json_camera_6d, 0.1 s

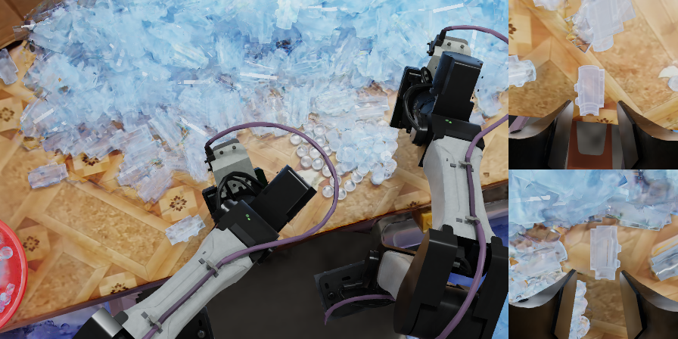R 278 -99 1045, 9 -38 92, 98 19 -2, 46. L -14 78 1010, -15 -22 96, 92 -38 6, 47. Camera 1058, 0 -18 -98
{"right": {"position": [0.278, -0.099, 1.045], "rotation": [0.172, -0.905, -0.389, 0.981, 0.195, -0.020], "gripper": 0.046}, "left": {"position": [-0.014, 0.078, 1.010], "rotation": [-0.353, -0.898, -0.263, 0.923, -0.381, 0.060], "gripper": 0.047}}

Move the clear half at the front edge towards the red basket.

{"right": {"position": [0.281, -0.100, 1.045], "rotation": [0.188, -0.897, -0.401, 0.976, 0.217, -0.029], "gripper": 0.046}, "left": {"position": [-0.020, 0.081, 1.013], "rotation": [-0.349, -0.897, -0.273, 0.919, -0.384, 0.086], "gripper": 0.046}}
